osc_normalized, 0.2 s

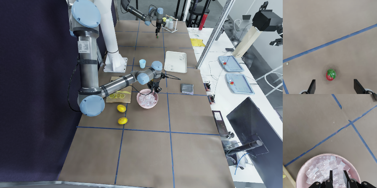R 448 -496 139, -1 -2 -100, 84 -54 0, 29. L 516 621 65, -1 0 -100, -36 -93 0, 88. Camera 382 -1137 1019, -4 57 -82, 100 6 -1

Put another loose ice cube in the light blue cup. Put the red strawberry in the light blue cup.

[-0.021, -0.068, 0.018, 0.010, 0.004, 0.013, 0.35, 0.000, 0.000, 0.000, 0.000, 0.000, 0.000, -1.00]
